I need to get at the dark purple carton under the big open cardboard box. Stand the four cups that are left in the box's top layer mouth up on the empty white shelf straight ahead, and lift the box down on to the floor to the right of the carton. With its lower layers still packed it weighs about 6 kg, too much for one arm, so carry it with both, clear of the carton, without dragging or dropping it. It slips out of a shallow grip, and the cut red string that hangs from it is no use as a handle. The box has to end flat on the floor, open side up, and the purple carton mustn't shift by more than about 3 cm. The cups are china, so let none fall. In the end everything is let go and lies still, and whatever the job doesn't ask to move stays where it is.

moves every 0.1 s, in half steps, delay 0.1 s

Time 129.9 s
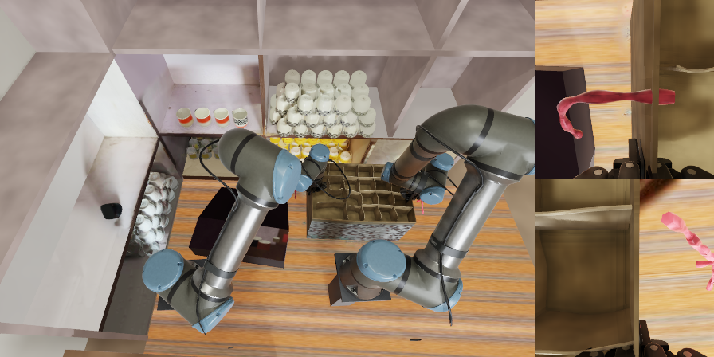C559 R654799393500600499599500488005 L543799403499600499600501492004

R503510505 L503506507
R503510505 L503506507
R503510507 L503508507
R503510507 L503508507
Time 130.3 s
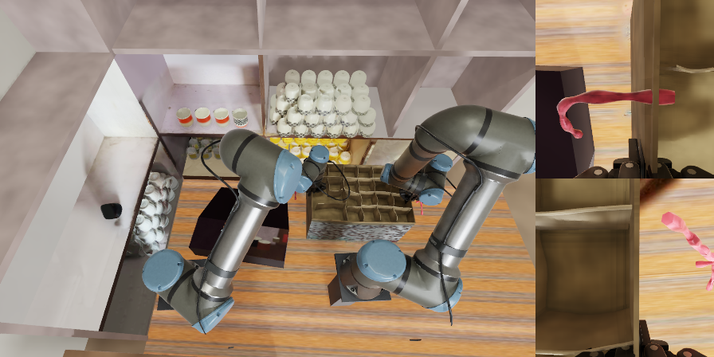C559 R654801393500600499599500488005 L543801403499600499600501492004

R503508507 L503508507
R503508505 L503508507
R503508505 L503508507
R503510505 L503508507
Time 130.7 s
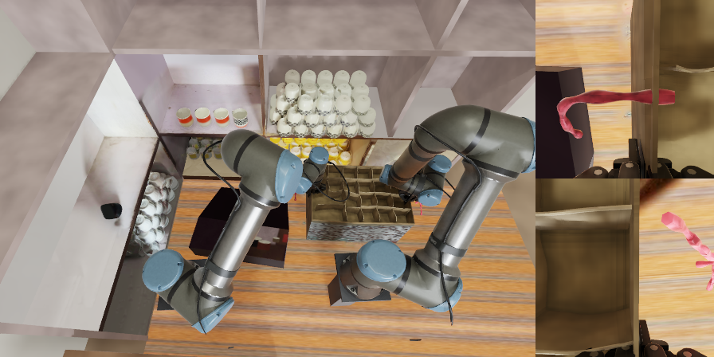C559 R654803393500600499599500488005 L543803403499600499600501492004

R503510505 L503506507
R503510507 L503508507
R503510507 L503508507
R503510507 L503508507
